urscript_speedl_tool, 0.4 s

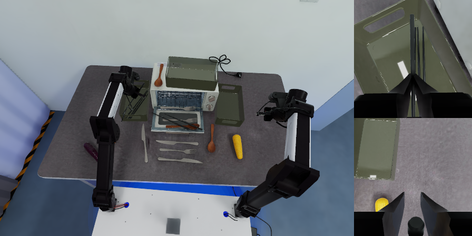R 447 731 463, 2 87 48, 100 0 -6, 24. L -224 854 675, 12 92 38, 90 5 -43, 5. Camera 939, 2 85 52, 100 -2 0

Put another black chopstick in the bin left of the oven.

speedl(in_tool([0.000, 0.000, 0.000, 0.00, 0.00, 0.00]), a=5) # right
rq_move(185) # right
speedl(in_tool([-0.021, -0.002, 0.053, 0.00, -0.06, 0.00]), a=5) # left
rq_move(255) # left
